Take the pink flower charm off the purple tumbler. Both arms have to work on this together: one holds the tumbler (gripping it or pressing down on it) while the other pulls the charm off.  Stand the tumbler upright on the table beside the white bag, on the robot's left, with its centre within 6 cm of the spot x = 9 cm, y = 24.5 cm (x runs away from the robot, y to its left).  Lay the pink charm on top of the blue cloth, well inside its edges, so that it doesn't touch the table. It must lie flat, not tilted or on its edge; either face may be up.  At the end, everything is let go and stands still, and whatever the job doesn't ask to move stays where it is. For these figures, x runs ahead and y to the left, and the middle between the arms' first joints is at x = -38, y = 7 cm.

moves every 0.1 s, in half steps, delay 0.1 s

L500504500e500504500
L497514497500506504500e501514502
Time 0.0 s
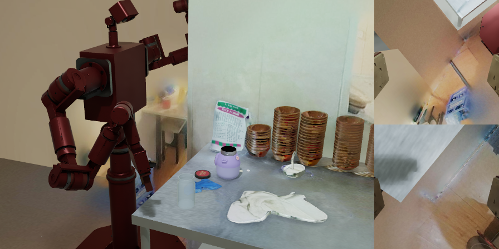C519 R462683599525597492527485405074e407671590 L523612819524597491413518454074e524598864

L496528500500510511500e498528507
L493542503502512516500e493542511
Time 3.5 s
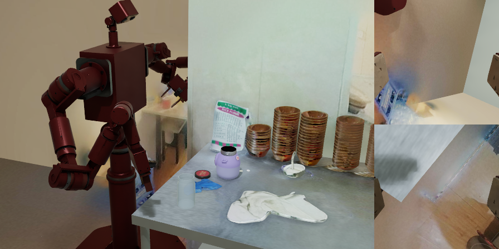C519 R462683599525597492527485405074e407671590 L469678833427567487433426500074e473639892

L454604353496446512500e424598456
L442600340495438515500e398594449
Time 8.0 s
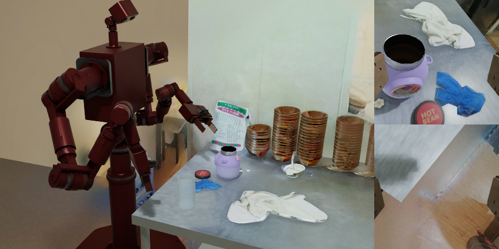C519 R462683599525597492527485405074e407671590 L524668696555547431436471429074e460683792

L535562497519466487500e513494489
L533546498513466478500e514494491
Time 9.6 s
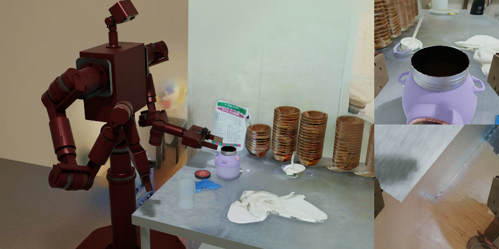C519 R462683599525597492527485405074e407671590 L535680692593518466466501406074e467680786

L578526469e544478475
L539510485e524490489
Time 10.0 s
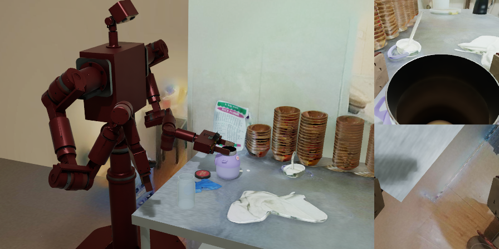C519 R462683599525597492527485405074e407671590 L547684688593518467467501406074e473677783

hold
hold
L500500500500500500460
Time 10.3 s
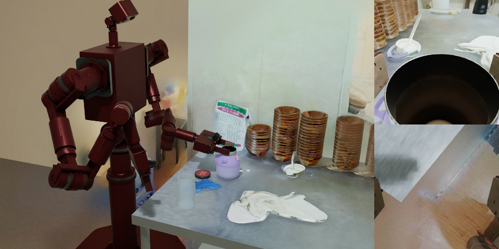C519 R462683599525597492527485405074e407671590 L547684688593518467467501406074e473677783

L500500500500502500460
L500500500500500500460
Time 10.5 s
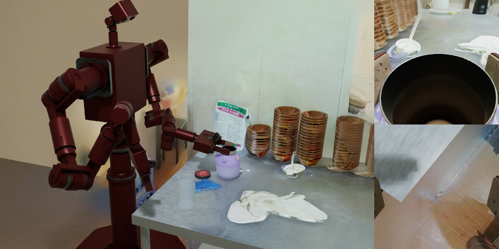C519 R462683599525597492527485405074e407671590 L546684688593518467466501406067e473677783

L499500498500500500460
L500498500500500500460
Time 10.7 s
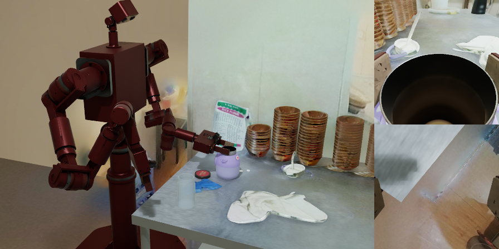C519 R462683599525597492527485405074e407671590 L546684687593518466466501406067e473677783

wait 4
L501478497e501498497
L501428497e504494488
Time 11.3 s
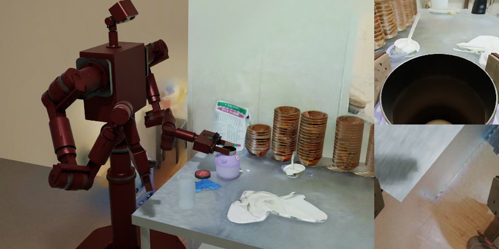C519 R462683599525597492527485405074e407671590 L546684687593518467466501406067e473677783

L499392498e504490483
L499414503e503492486
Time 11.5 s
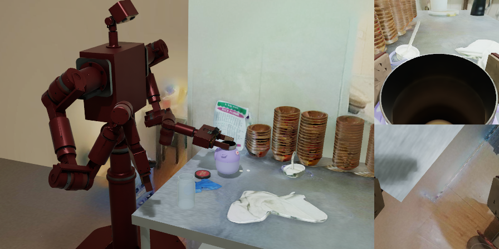C519 R462683599525597492527485405074e407671590 L546674687592518466465502406067e473676781

L498466501e500498496
L500494500
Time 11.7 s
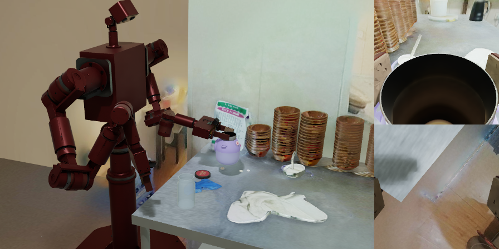C519 R462683599525597492527485405074e407671590 L546667687592518466465501406067e473675780

hold
hold
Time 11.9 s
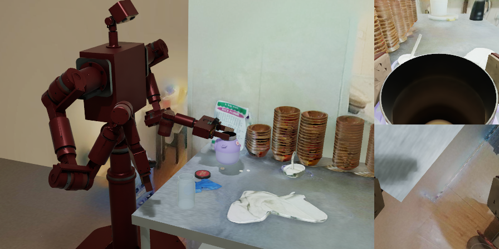C519 R462683599525597492527485405074e407671590 L546667687592518466465501406067e473675780

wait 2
L496504495501504502490e500502504
L487516483505514507490e499506509
L474530469511526511490e496510517
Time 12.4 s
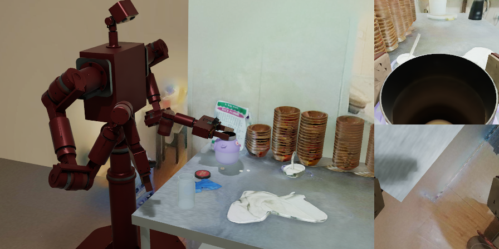C519 R462683599525597492527485405074e407671590 L545667686591520464463501407067e473675780

L456538457511536513490e494514524
L438536448509546514490e492516529
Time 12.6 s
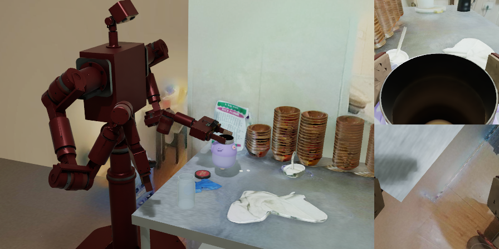C519 R462683599525597492527485405074e407671590 L543669683587524457456503410067e473676781

L420524447507552512490e490516531
L408506449501556508490e489516534
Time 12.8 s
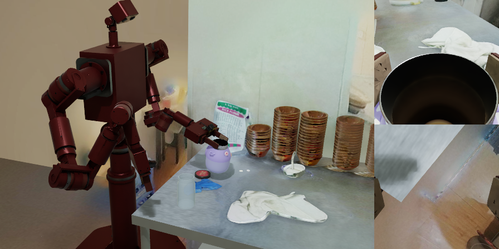C519 R462683599525597492527485405074e407671590 L534674676574531440436504423067e472678785

L402486455494556502490e488516537
L403470468489550498490e487516535
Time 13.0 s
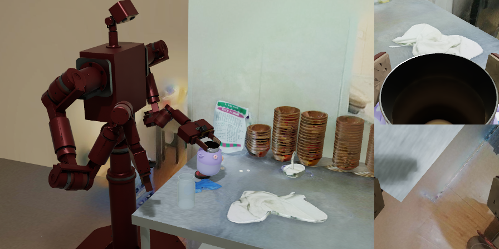C519 R462683599525597492527485405074e407671590 L523673670559532426421503439067e471680789

L411458480484544497490e488514532
L426454489483534496490e491510527
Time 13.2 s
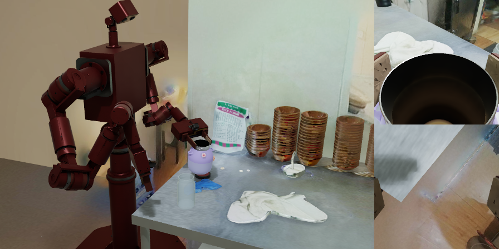C519 R462683599525597492527485405074e407671590 L513669667544527414411501455067e470682792

L445460495486524497490e492508520
L468474499490514497490e496504512
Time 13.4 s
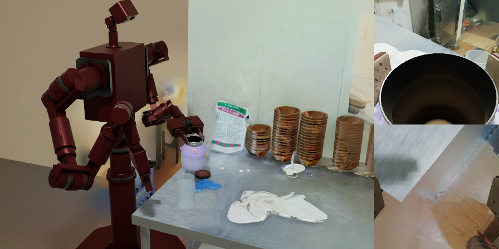C519 R462683599525597492527485405074e407671590 L505664666534521408406500465067e469683795

L487490500496506500490e498502505
hold
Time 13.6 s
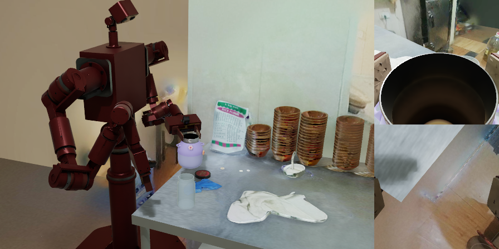C519 R462683599525597492527485405074e407671590 L503662666530518406405500469067e468683796

hold
hold
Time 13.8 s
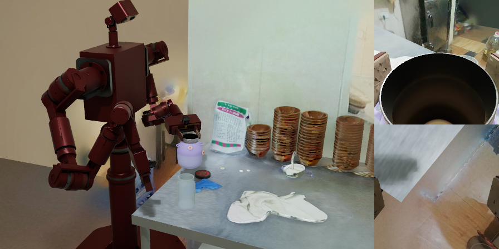C519 R462683599525597492527485405074e407671590 L502662666530518406405500470067e468683796

hold
R507488508507490497500e506496498
R521460526524466491500e519488495
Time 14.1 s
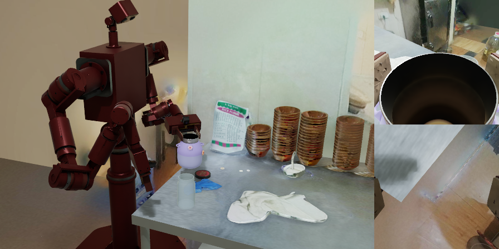C519 R463682599525597493529486405074e407670590 L502662666530518406405500470067e468683796

R529434538534450483500e530482493
R522440530526460484500e526484495
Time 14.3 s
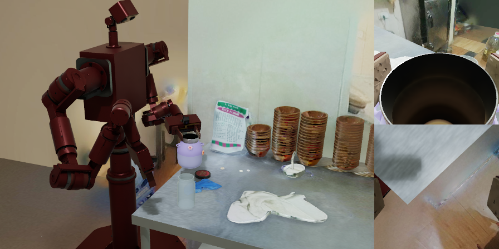C519 R465677603529595508543494410074e409669589 L502662666530518406405500470067e468683796

R507474514510482492500e510494498
R501496502
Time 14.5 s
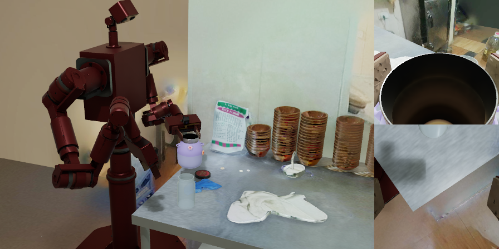C519 R467672605532593518552498415074e412667588 L502662666530518406405500470067e468683796

hold
hold
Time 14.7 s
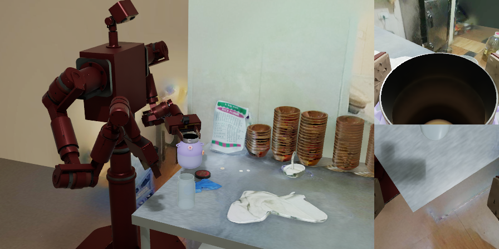C519 R467671605533593519554498416074e412667588 L502662666530518406405500470067e468683796

hold
R506500504502498499500e503500503
R516500513508490499500e512502508
R529498526515480499500e523500515
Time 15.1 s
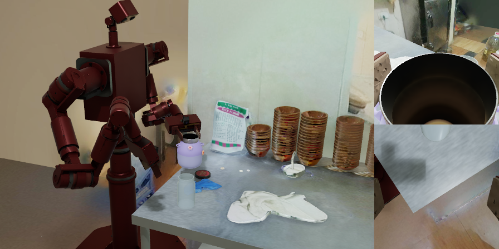C519 R468671606532592521556500417074e413667589 L502662666530518406405500470067e468683796

R542498538518470497500e534500522
R552498549523462493500e542500527
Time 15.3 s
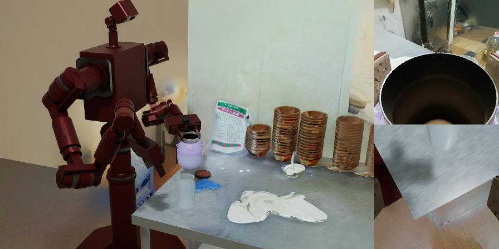C519 R470671608531591527561503421074e414667590 L502662666530518406405500470067e468683796

R559496561529458491500e546498532
R562494569531454491500e552494536
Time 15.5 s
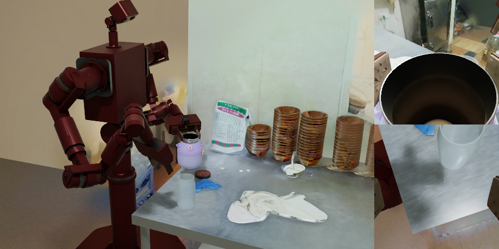C519 R478671615527586543575509434074e420667594 L502662666530518406405500470067e468683796

R562492575531452486500e555492539
R562490581532454484500e554490542
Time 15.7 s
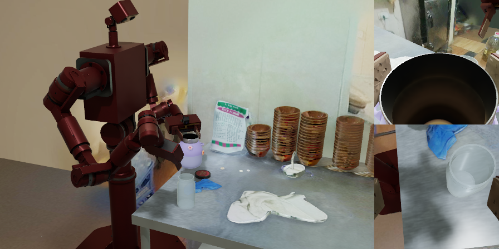C519 R484670623522579557586512451074e426667598 L502662666530518406405500470067e468683796

R557490583532456484500e552488542
R550488584532460484500e548486544
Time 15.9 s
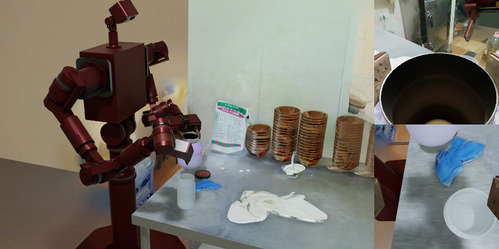C519 R491669631515570570594511469074e432666602 L502662666530518406405500470067e468683796

R545490579530466484500e543486541
R535492570527472486500e537486535
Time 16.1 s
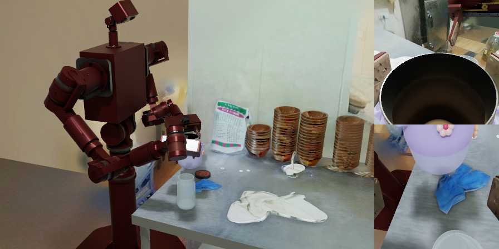C519 R496668640508560580598507484074e437664607 L502662666530518406405500470067e468683796

R526492559521478488500e530486529
R519494544514484493500e523488521
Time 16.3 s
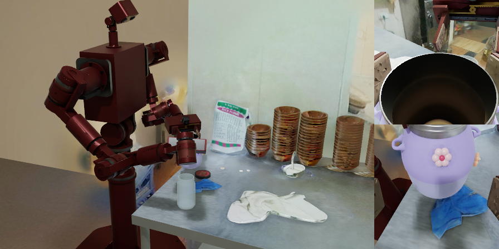C519 R500667647503552585600503495074e440663610 L502662666530518406405500470067e468683796

R510496526509490496500e513492512
R504498509e506496504
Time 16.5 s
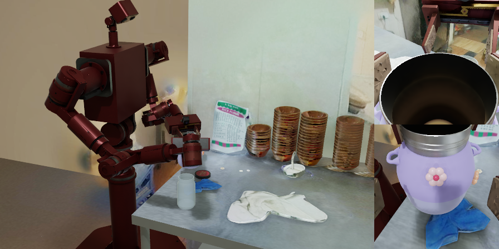C519 R501667651500548587600501499074e442662612 L502662666530518406405500470067e468683796

hold
hold
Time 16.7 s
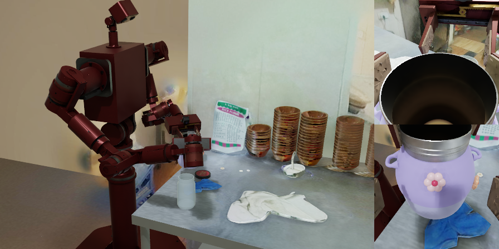C519 R502667652499547588600500501074e443661613 L502662666530518406405500470067e468683796

hold
hold
R501502504499500498477
